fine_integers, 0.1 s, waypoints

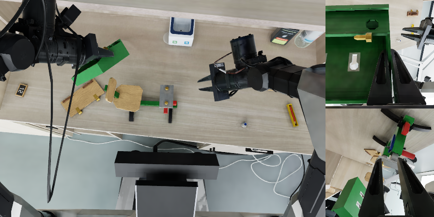R 389 -118 160, 14 57 -81, -94 -19 -29, 18. L 416 140 299, 28 -68 -68, 1 -71 71, 3. Camera 152 -2 830, 23 0 -97, 2 -100 0
38880,-11811,15993,-20348,15253,3258,1821,41597,14003,29933,23368,1495,3244,282

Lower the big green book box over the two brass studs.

38071,-10771,18113,-23332,11126,1073,1842,37330,9329,31327,22678,-3847,4523,0
